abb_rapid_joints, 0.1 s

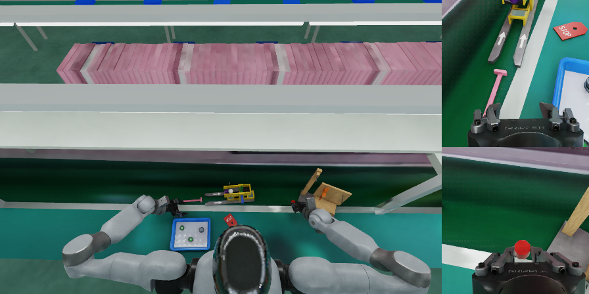R joints 10 2 -84 117 88 -18 20, 428 -360 86, 59 12 -80, 20 -98 0, 25. L joints 23 -6 50 -102 -40 6 35, 392 275 60, 26 -57 -78, -94 -34 -6, 62. Camera -81 37 1383, 57 3 -82, 2 -100 -2
T_ROB_R: MoveAbsJ [10.1,2.3,-84.1,117.1,88.2,-18.2,20.1], vmax, fine, tool0;
T_ROB_R: g_MoveTo 25.2;
T_ROB_L: MoveAbsJ [23.3,-5.7,49.6,-101.9,-40.0,6.3,35.3], vmax, fine, tool0;
T_ROB_L: g_MoveTo 61.9;

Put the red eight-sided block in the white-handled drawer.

T_ROB_R: MoveAbsJ [9.8,0.4,-84.4,118.0,89.6,-17.1,21.9], vmax, fine, tool0;
T_ROB_R: g_MoveTo 18.2;
T_ROB_L: MoveAbsJ [24.9,-5.8,50.5,-104.7,-41.8,5.2,30.6], vmax, fine, tool0;
T_ROB_L: g_MoveTo 69.6;
